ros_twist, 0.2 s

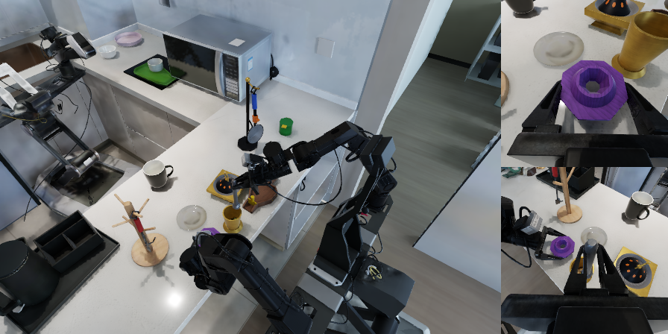R 380 123 221, 66 62 -41, 69 -73 1, 15. L 392 259 43, 61 -71 -36, -76 -65 0, 85. Camera -49 611 996, 41 -55 -73, -80 -60 1

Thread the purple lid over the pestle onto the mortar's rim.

right_twist: {linear: {x: -0.005, y: 0.029, z: -0.017}, angular: {x: 0.02, y: 0.02, z: 0.07}}
right_gripper: {position: 0.000}
left_twist: {linear: {x: 0.000, y: 0.000, z: 0.000}, angular: {x: 0.00, y: 0.00, z: 0.00}}
left_gripper: {position: 0.044}
